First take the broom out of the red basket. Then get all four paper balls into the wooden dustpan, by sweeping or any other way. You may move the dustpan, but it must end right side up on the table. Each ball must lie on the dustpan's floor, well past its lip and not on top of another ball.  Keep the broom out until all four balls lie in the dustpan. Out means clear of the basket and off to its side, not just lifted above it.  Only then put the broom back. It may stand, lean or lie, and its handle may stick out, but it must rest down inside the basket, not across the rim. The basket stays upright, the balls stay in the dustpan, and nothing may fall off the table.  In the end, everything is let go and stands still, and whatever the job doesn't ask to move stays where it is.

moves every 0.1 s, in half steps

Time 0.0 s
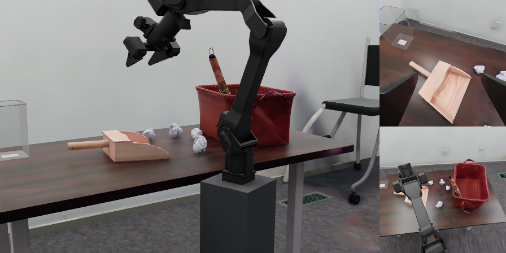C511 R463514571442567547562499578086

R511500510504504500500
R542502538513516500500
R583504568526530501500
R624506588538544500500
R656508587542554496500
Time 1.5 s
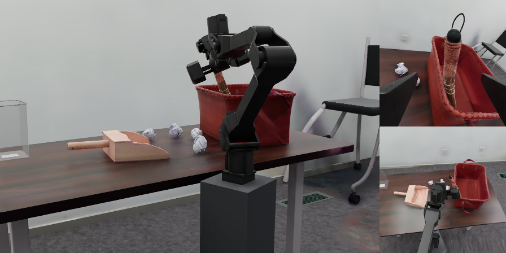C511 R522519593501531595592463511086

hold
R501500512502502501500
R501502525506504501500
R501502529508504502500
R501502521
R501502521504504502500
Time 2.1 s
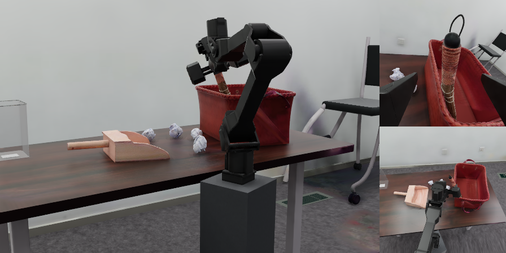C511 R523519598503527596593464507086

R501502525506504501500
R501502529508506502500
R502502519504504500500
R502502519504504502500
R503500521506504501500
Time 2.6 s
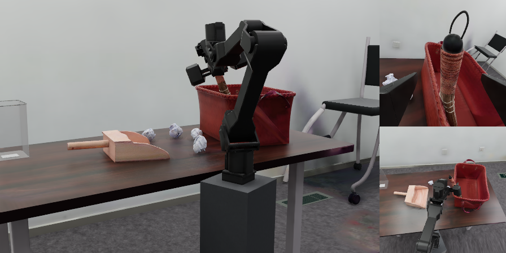C511 R523520604506522597593464502086

R502502523508504502500
R503502517506504501500
R501502512
R501500507
R500498504500500500460
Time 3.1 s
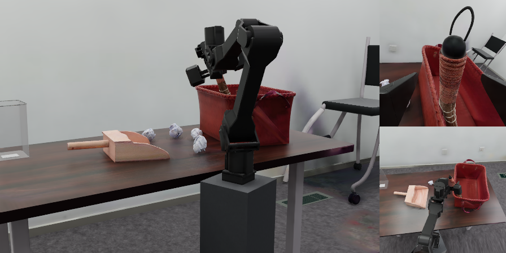C511 R523520607508519598594465499079

R501500503500500500460
R500500500500500500460
R500500500498500499460
R500500500498500499471
R500500500500500500477
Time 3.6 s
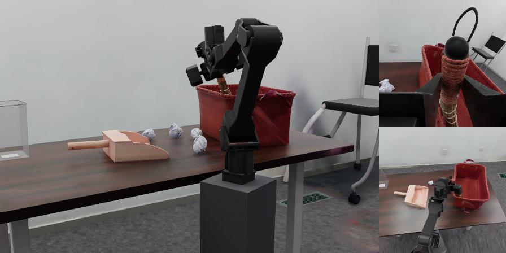C511 R523520607508519598594465499021

R500500500502500501480
R500500500500500500480
R500500500500500500480
R502486501
R504476502
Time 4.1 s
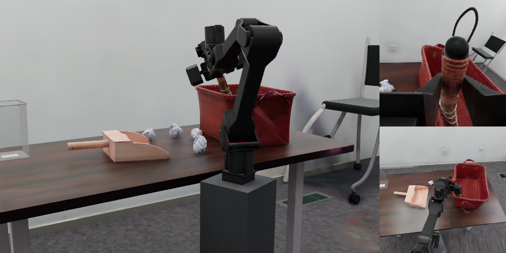C511 R524519607508519598594465499021

R504468502
R502468501
R501468503
R504468502
R502482501
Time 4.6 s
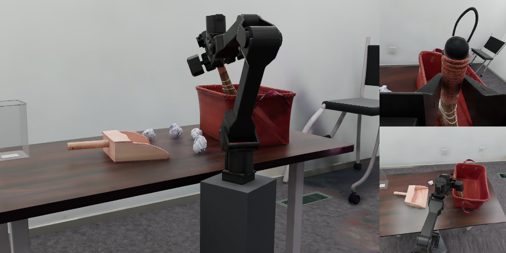C511 R524512608508519598594465499021

R500494500
hold
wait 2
R504474500505500509490
R511414496522496528490
R518342484540488550490
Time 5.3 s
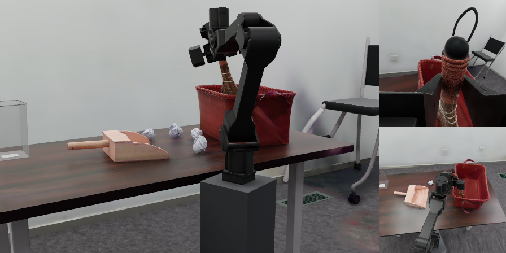C511 R526501607505511599597477498021

R523294460553480561490
R523282433555474557490
R515318423546474542490
R505382438530482525490
R500452471511492510490
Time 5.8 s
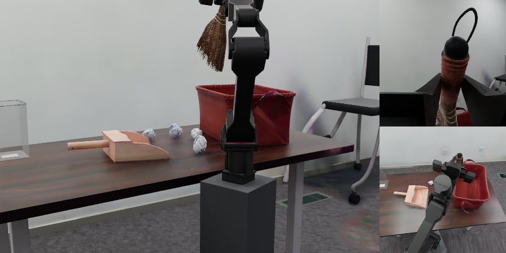C511 R530459594491473596598513513021

R500492496
hold
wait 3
R497504501499498502490
R488518506495492506490
R476540513487486514490
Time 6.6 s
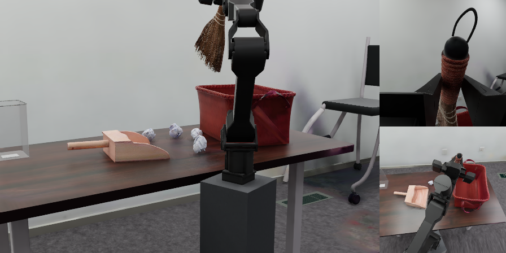C511 R529461594489475596597516516021

R463560518479480521490
R451580519469476527490
R441596516463472531490
R432610512457470535490
R422624505451470539490
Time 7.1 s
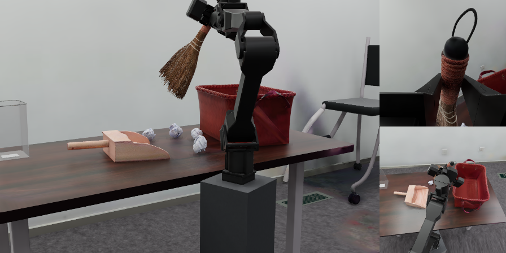C511 R515483598471499596584547527021

R418634492444470540490
R415642477436472541490
R415646464431474538490
R416648449428478534490
R423646434425482531490
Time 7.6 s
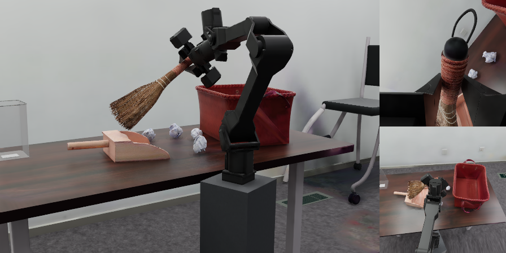C511 R494519589446535577558581504021

R433644422425488526490
R445638412426492520490
R457630404427496514490
R469618403429500509490
R479608404434502504490
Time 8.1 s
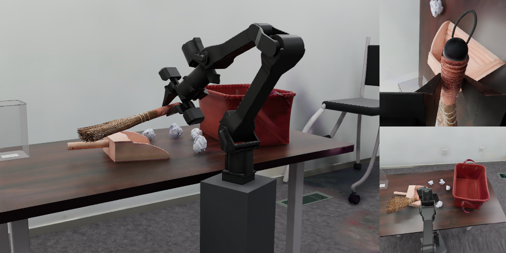C511 R482551567437565543547576454021

R490594409441502498490
R498580415449504496490
R504566427456506495490
R506552441465506494490
R507536457474504494490
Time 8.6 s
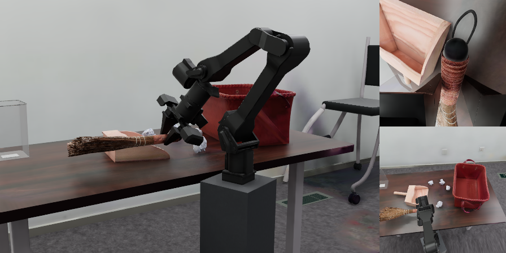C511 R482568549441579518546551427021

R504522473484502497490
R503510488494502499490
R502504496
hold
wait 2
R501514498
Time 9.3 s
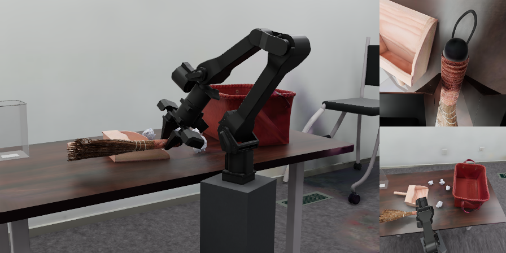C511 R483570546442580515546548425021

R501526498
R500530500
R500518500
R500518500
R500524500
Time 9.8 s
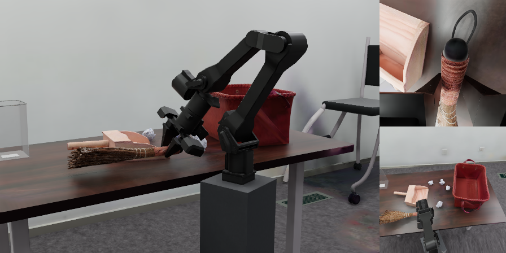C511 R483576546442580515546548425021

R500524500
R500516500
R501510498
R500504500500500500532
R500502500500500500532
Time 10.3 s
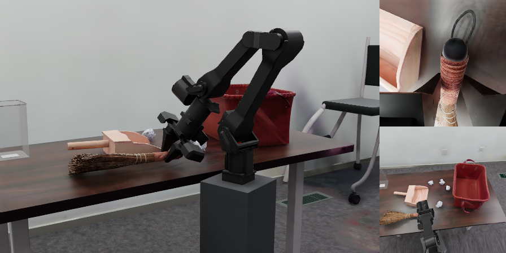C511 R483579546442580515546548425033

R500500500500500500528
R500500500500500500507
hold
hold
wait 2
R500488500500500500511
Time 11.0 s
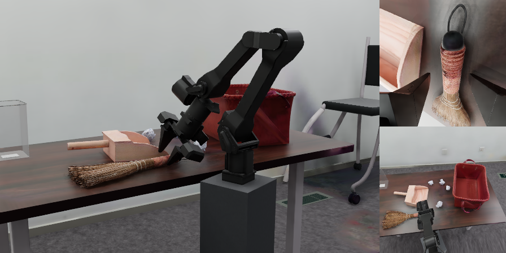C511 R483578546441580515546548425054

R500476500500500500511
R500470500498500499506
R500476500
R500476500500498500513
R501474498500498500514
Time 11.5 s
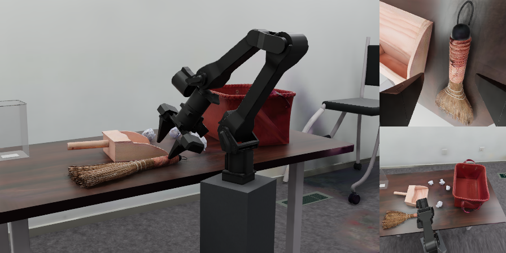C511 R483572546442580515546547425073

R500470500500500500506
R498476499
R500488500
hold
hold
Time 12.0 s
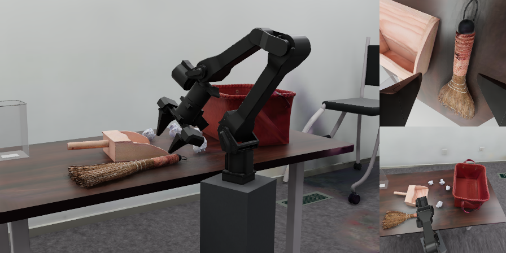C511 R483568546442580515546547425075

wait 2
R497498501
R495490511498504499500
R489480523496510500500
R484472539492514498500
R480466552490518498500
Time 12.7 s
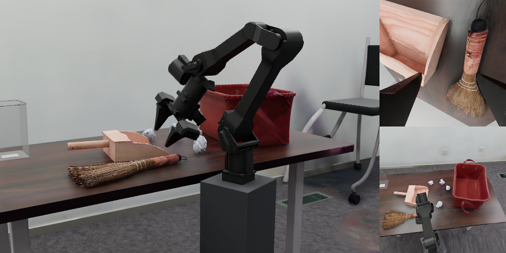C511 R480564552443581515541544420075

R474462563490522498500
R472462573487524498500
R470466586486526498500
R470470596484528497500
R469478603483530499500
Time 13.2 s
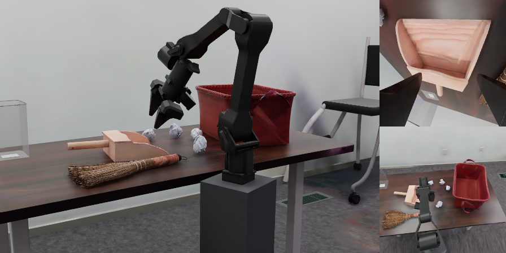C511 R473556572449584517523533408075

R473486609483532499500
R477496613484532497500
R481502615486530498500
R488512614485530499500
R493522607485530499500
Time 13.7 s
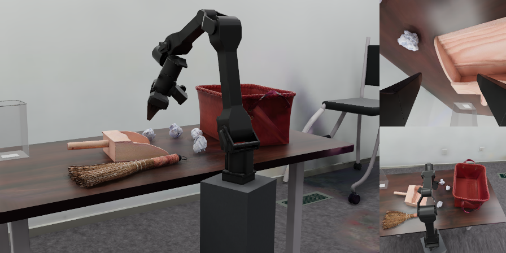C511 R469557600455588518497519402075

R497528600486530498500
R499532590487526498500
R504532580489522499500
R508532568491520500500
R507530554492516498500
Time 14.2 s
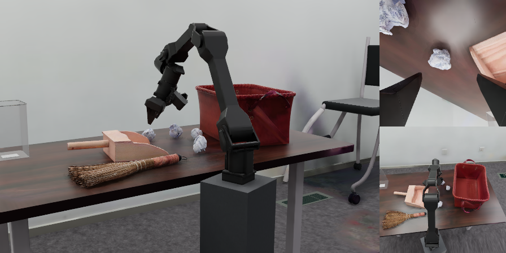C511 R469565620460590518477509403075

R506522538494512499500
R503514521496508500500
R502506510
hold
hold
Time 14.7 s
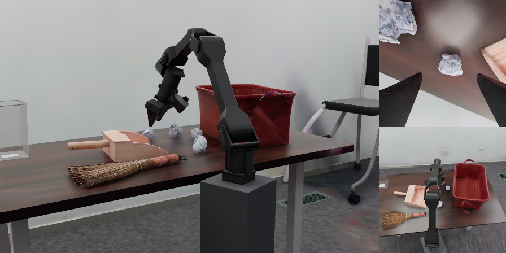C511 R470568624461591518472507404075

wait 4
R495510502
R488520503
R486526502
R490522502
R490522502500500500495
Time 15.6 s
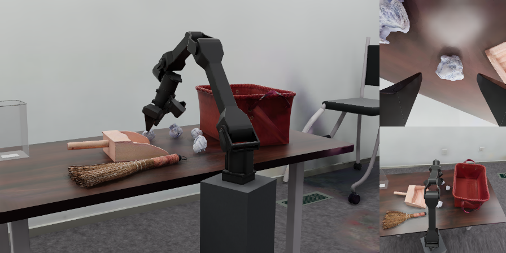C511 R468572625461590517473507404074

R488522503500500500495
R486526502
R488520503
R489520504
R488522503
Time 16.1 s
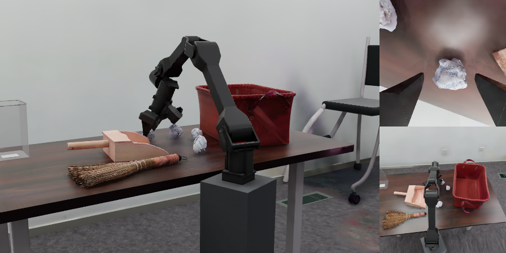C511 R465578625461591517473507404069

R488522503
R491516500
R495510502
R497506501
R500504500501500498460
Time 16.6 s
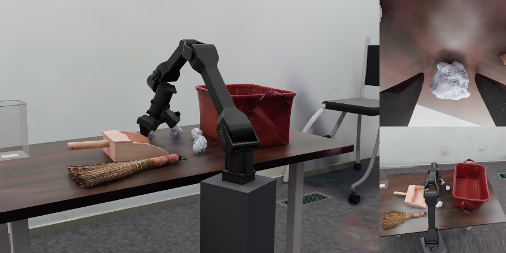C511 R463581626461591517473507404062

R500502500501500498460
R500500500500500500460
R500498500500500500466
R501502498500500500469
R500500500500500500469
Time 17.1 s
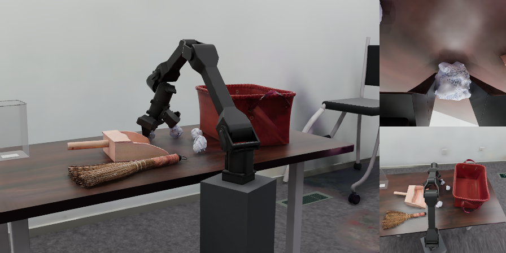C511 R463581626462591518473507404031

R500500500500500500469
R504488497
R509480495
R512474494
R509482495
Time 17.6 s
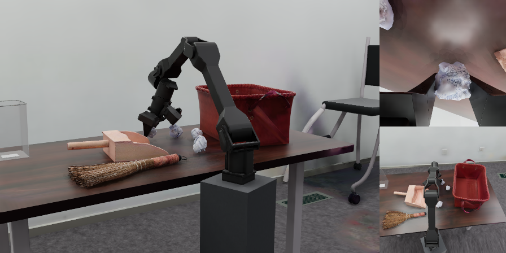C511 R465578625462591518472507404031

R509482495
R510478494
R512472494
R506480496
R502492496
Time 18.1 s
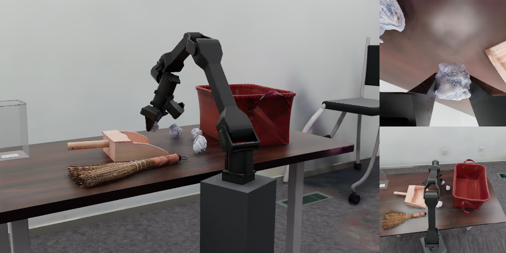C511 R467573624462591518472507404031

hold
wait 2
R498498490501494498490
R491492467502482496490
R484488437502464492490
R481482414501452489490
